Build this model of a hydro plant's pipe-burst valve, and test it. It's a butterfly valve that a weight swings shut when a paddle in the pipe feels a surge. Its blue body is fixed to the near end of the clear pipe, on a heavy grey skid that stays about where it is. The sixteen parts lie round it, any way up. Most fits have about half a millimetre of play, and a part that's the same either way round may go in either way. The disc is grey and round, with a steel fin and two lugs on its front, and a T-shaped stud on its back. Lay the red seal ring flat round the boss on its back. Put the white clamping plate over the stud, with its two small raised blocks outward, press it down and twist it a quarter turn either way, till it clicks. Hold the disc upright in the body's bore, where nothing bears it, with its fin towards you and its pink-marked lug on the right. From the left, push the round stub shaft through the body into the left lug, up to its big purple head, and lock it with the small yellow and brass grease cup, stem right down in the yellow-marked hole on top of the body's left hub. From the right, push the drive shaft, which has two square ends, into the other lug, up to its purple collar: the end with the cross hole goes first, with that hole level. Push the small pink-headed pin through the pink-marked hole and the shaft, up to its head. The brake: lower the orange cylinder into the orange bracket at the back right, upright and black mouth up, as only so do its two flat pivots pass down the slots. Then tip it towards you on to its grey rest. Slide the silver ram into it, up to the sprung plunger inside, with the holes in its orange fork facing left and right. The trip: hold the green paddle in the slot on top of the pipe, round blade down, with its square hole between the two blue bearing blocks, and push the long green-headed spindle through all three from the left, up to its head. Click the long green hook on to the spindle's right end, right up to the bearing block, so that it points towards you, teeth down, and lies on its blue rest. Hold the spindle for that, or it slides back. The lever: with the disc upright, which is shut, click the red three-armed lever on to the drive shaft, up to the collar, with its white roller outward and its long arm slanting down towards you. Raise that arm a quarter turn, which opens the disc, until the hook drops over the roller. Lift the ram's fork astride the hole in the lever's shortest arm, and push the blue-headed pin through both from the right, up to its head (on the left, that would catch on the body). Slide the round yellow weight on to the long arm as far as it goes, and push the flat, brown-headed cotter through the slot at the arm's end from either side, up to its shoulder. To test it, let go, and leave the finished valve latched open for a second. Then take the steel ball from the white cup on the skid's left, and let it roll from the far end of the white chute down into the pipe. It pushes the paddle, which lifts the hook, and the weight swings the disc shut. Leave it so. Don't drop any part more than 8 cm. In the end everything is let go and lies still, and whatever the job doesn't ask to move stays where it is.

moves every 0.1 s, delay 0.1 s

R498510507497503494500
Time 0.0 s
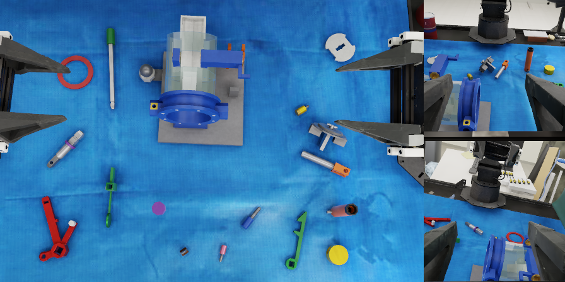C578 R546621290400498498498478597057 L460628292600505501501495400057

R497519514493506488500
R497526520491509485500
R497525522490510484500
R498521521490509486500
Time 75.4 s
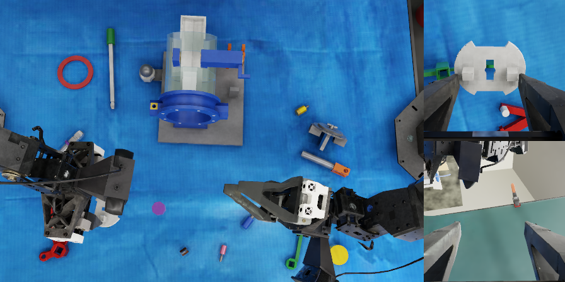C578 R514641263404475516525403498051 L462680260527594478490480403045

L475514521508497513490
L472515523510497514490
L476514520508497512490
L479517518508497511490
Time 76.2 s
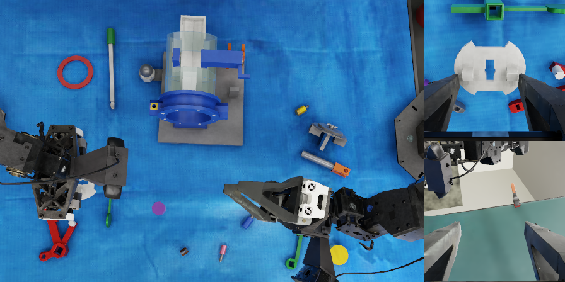C578 R514641263404475516525403498051 L449689271505600496499496400045

L490513506502499504490
L492514504501499504490
L493514503501499503490
L494513503501498503490
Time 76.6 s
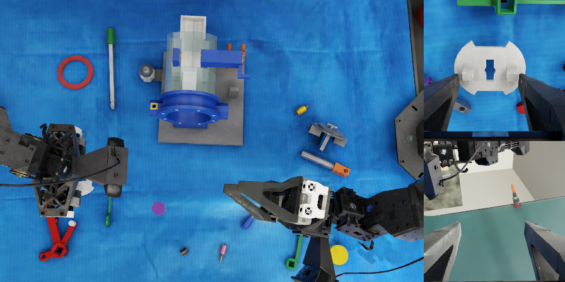C578 R514641263404475516525403498051 L447692272503600498499498400045

L494512503501498503490
L494512503501499503490
L494511503
L494508503
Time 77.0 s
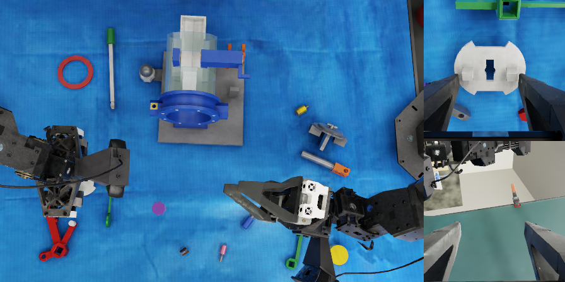C578 R514641263404475516525403498051 L447695273502600498499498400045

L494506503
L494505503
L494504503
L493504503
L493504503
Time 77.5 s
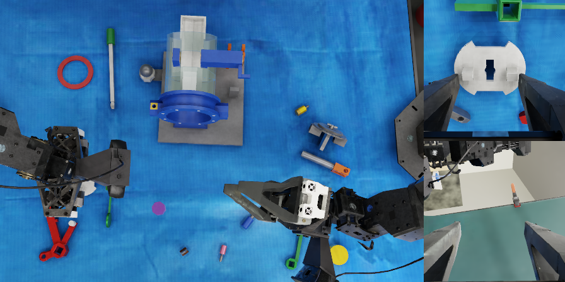C578 R514641263404475516525403498051 L447696273502600499500499400045

L495503502
L498501501
hold
hold
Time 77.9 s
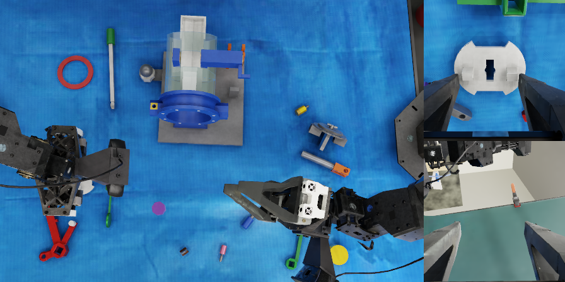C578 R514641263404475516525403498051 L446696273500600499500499400045

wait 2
L499504500500499499490
L499507500
L500505500
L501504499
L500504500
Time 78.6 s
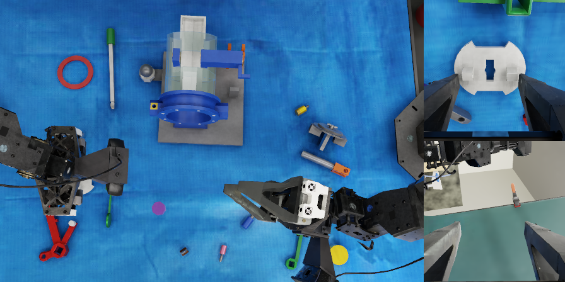C578 R514641263404475516525403498051 L445698273500600499501499400045

L501503499
hold
hold
hold
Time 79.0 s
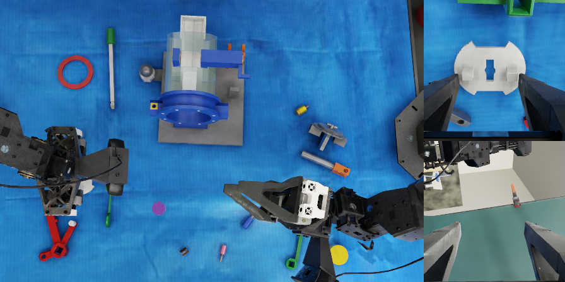C578 R514641263404475516525403498051 L445699273500600499501499400045

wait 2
L500500499500500500514
L500500500500500500511
L500500500500500500509
L500500500
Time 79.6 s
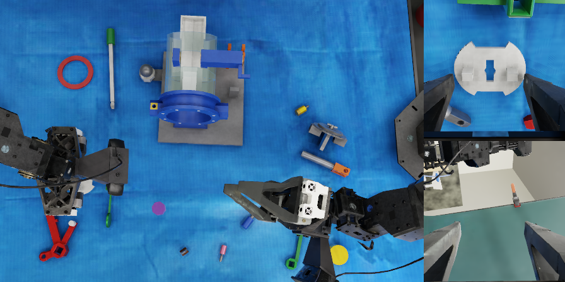C578 R514641263404475516525403498051 L445699273500600499501499400054

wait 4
L500493500
L500486500
L502480499
L504477499
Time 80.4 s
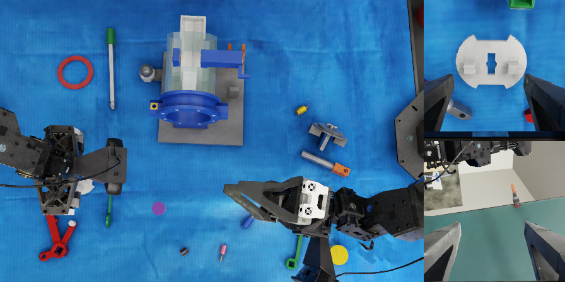C578 R514641263404475516525403498051 L444697274499600499501499400054

L505483498
L505490499
L505495499
L505496499
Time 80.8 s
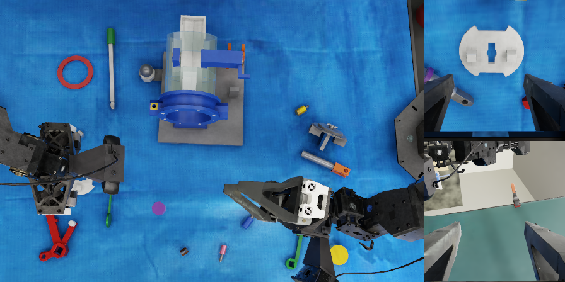C578 R514641263404475516525403498051 L444693274499600499501500400054

L506495498
L506495498
L504497499
L502499500
